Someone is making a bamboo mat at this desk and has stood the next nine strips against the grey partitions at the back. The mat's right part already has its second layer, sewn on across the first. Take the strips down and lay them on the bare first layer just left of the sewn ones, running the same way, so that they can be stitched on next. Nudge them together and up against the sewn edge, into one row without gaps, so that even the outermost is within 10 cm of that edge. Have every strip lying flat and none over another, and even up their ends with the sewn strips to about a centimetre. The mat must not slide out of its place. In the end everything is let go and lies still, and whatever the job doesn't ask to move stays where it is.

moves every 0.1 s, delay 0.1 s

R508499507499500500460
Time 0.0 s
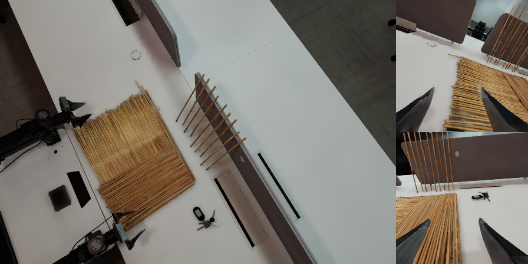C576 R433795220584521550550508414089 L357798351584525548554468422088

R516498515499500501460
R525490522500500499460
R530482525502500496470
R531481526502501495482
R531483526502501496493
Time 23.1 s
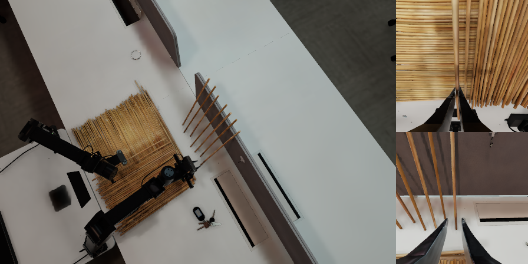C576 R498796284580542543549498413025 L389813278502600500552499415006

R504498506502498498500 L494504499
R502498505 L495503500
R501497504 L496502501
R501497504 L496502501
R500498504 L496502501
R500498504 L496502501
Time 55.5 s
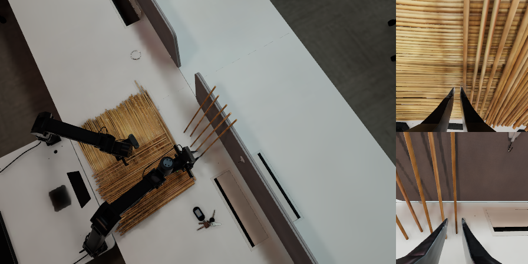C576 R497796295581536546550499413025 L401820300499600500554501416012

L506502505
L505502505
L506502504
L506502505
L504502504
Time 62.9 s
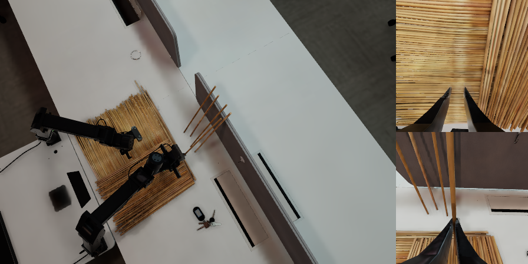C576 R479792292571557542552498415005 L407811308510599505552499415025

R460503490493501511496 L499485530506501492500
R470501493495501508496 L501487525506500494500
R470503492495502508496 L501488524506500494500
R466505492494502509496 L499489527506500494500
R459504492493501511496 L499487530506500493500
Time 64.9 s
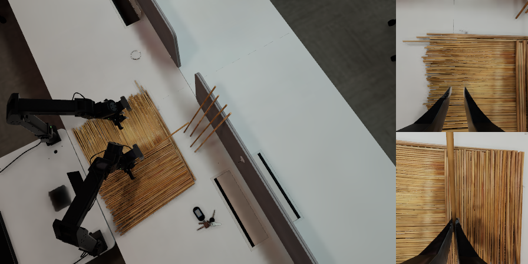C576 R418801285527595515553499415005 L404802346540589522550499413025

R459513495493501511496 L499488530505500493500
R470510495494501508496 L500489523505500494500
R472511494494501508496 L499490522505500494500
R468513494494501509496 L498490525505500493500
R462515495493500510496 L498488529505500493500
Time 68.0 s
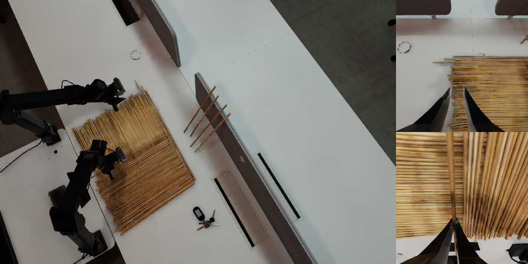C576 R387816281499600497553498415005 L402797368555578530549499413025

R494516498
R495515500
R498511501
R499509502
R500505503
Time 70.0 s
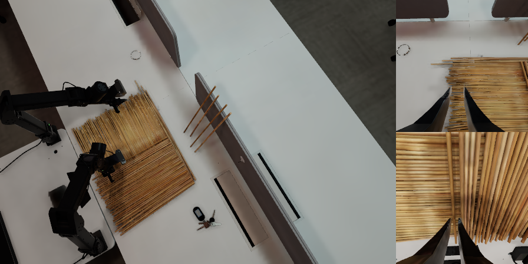C576 R389816279502600499552499415018 L406796364557576531548500412025

R535481486504499492508 L527498478502500494500
R523488492503499495500 L518496487501499495500
R523490493503499495500 L519495488501499494500
R528490490504499494500 L523495484502499494500
R537487487505499492500 L528496478502500493500
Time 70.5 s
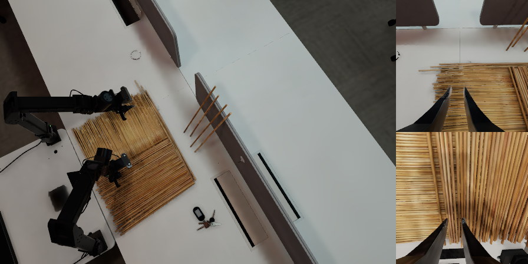C576 R403809272512599505551498414025 L417796354563571533546500411025

R525491493504499494500 L519496486501500494500
R523492493503499495500 L519496488501499494500
R529492490504499494500 L523495485501499494500
R538489487505499492500 L529496478502500493500
R526492493503499494500 L519496486501500494500
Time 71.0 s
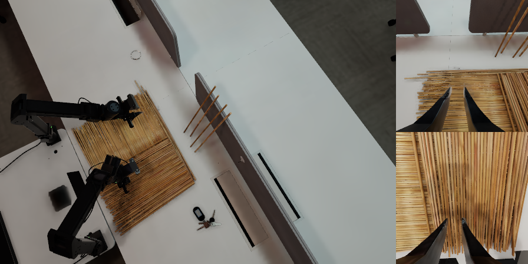C576 R417806267521597510550499414025 L427796346568565534545499411025

R524493494503498494500 L519496488501499494500
R529492490504499493500 L524496486501499493500
R538490487505500492500 L530497480502500493500
R526492493504499494500 L520496486501500495500
R525493494503498494500 L520496489501500494500
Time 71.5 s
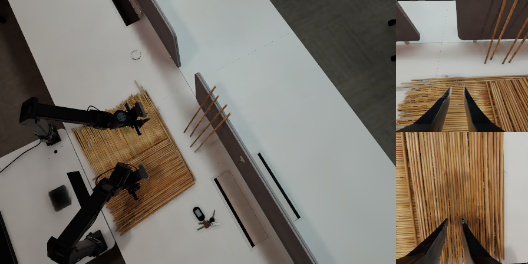C576 R428803263528595515549499413025 L436796339572560534544499410025

R530493491504498493500 L524496487501500493500
R538491488505499492500 L530498483502500493500
R525493494504499494500 L520497486501500495500
R524493495504498494500 L520496489501500494500
R529493492505498493500 L526497488501500493500
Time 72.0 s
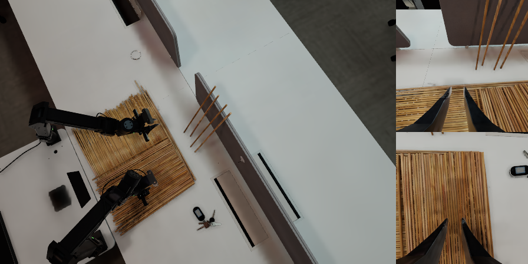C576 R440802259536591519550498413025 L446796334576554535543498410025

R538491488506499492500 L532498486502500493500
R525492495504498494500 L521498488501500495500
R525492496504498494500 L521498492501500495500
R529492493505498494500 L527499493501500493500
R536492489506499492500 L530501492502500493500
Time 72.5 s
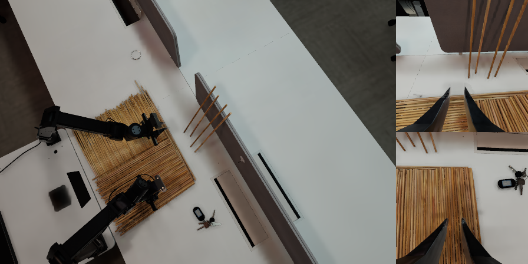C576 R454799253544587523549499413025 L459797330580548536543496410025

R525494495504498494500 L521500493502501495500
R520494498504498495500 L518498496501501495500
R519495498504498496500 L517498500501500495500
R520494497504498495500 L516501501501500496500
R517495498503498496500 L513501501501500497500
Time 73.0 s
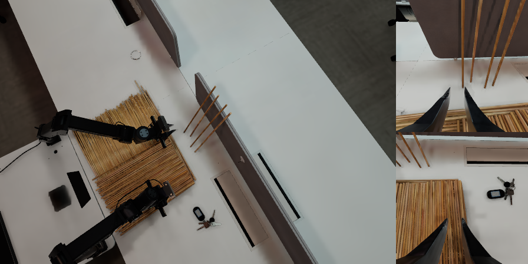C576 R465798249551582527548499412025 L468800328583543536541496409025

R514495499502498496500 L511499501501501497500
R511496500502498497500 L510497501501501497500
R511495501503499497500 L509497500500501497500
R510495501503499497500 L508498499500501497500
R510495501502499497500 L508499499500501497500
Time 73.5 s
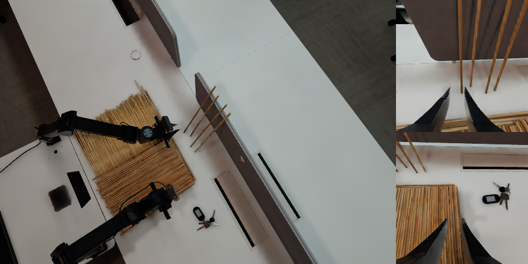C576 R468798247552580528548499412025 L471801329584541537541497409025

R510495501502498497500 L508499499500501497500
R508496502502498498500 L506497498
R506495503502498498500 L504496498
R504496503 L502495498
R503496504 L502496498
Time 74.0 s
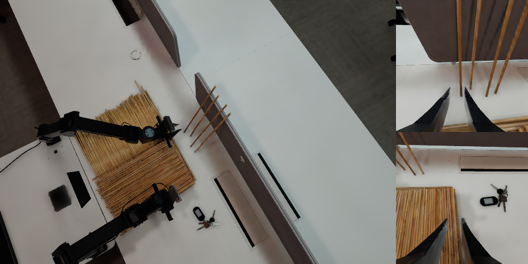C576 R470798247553579529549499413025 L473801329584539537541497409025

R503496504 L501497498
R503496503 L501496498
R502497502 L501497499
R501498502 L501498499
hold
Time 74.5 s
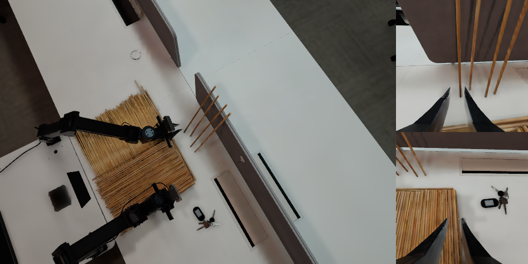C576 R470797248554578531550500413025 L474801329585539536541496409025

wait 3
L511503504
L521508507
L523514509
L520518510
L515514508
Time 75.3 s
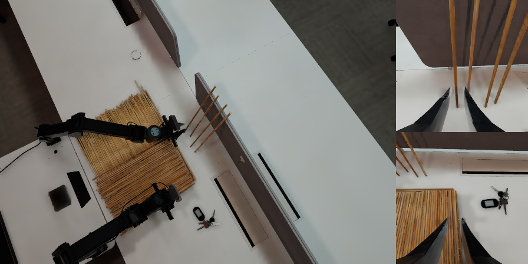C576 R471797248554578531550500413025 L482803332586537536540495409025

L510510505
L506508502
L503506501
L501506502
L500505502
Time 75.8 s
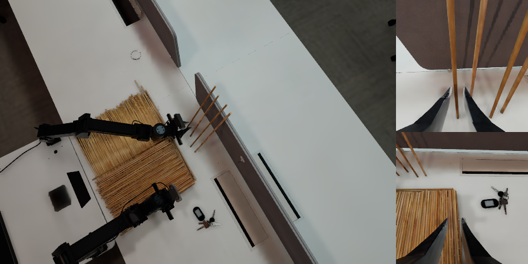C576 R471797248554578531550500413025 L486804333586537536540495409025

L500504501500500501475
L500504501500500501475
L499504501500500501488
L499504501
L499503500
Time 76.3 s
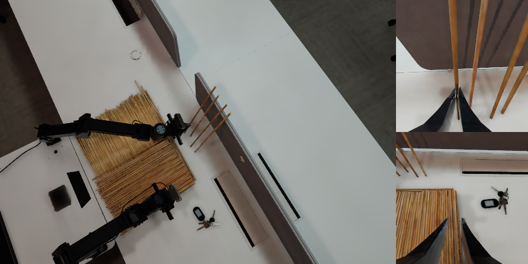C576 R471797248554578531550500413025 L486805333586537536540495409005

L499503500
L497499499
L496495498
L489488495
L483481492
L476477486499499501496
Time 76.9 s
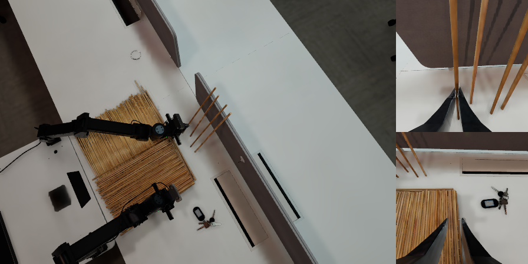C576 R471797248554578531550500413025 L482804332584541535540497408005

L472475483498499502496
L469475482497498502496
L479483489497498501496
R501499504501500499500 L478489490496497504496
R501498509501500498500 L471493488495497508496
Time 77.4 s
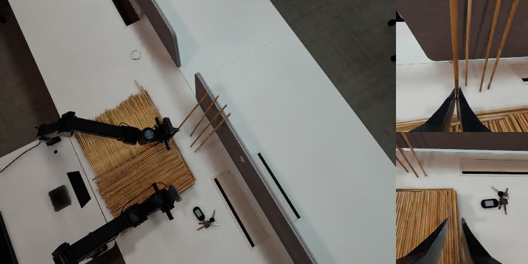C576 R471796248554578531550500413025 L470798325582547534540496409005

R501498512501501497500 L464492485494497510496
R501499508 L477491487496498506496
R502498511501501497500 L476495489496498506496
R503496518502501496500 L470498488495497509496
R502495524503501495500 L464495485494497510496
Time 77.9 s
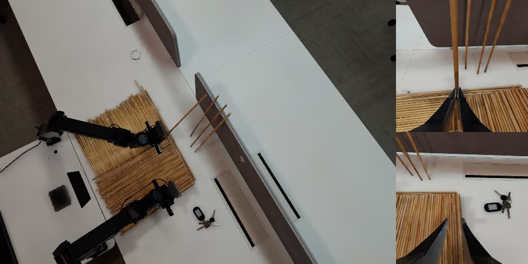C576 R471796254557575533551499414025 L457797319572561532543496410005

R502496515502502497500 L476494488496498506496
R503497514502502496500 L475499489496498507496
R504496517503502495500 L470501488495498509496
R504496523503501495500 L463500485494497511496
R504496515502501496500 L475498487496498506496
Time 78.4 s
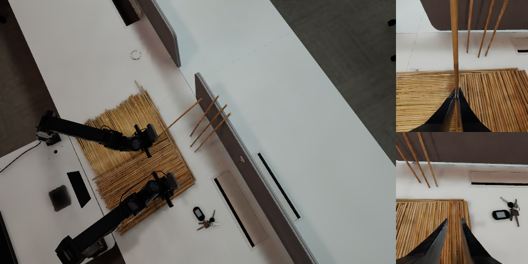C576 R472794264562570536551499414025 L443797312562573528545496411005

R504497515502501496500 L475501488496498507496
R505497518502502495500 L470503487495498509496
R505496523503501495500 L463502485494498511496
R504496515502501496500 L475500487495498507496
R505497514502502496500 L475502489496498507496
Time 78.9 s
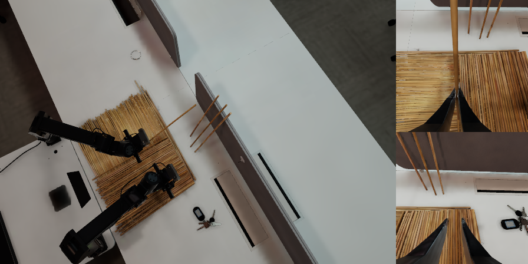C576 R473793273566565539551499414025 L430799305550583524547497412005

R507497518503502495500 L470504487495498509496
R507497523503501495500 L463505484494498511496
R505497514502501496500 L474502488496498507496
R506497514503502496500 L474504490496498508496
R508498517503502495500 L470505488496498509496
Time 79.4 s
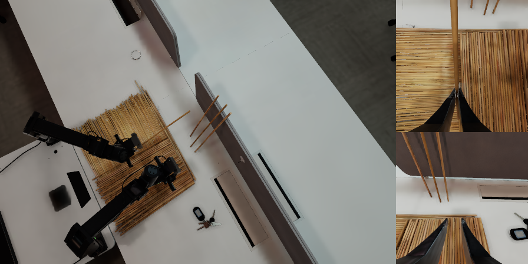C576 R476793280569560540551499414025 L419801300539590519549497413005

R509499522503501495500 L463507484495498511496
R506498514502501496500 L474504489496498507496
R508498513502501496500 L475505490496498508496
R511499516503502495500 L470506488496498509496
R512500521503501494500 L463509485495498511496
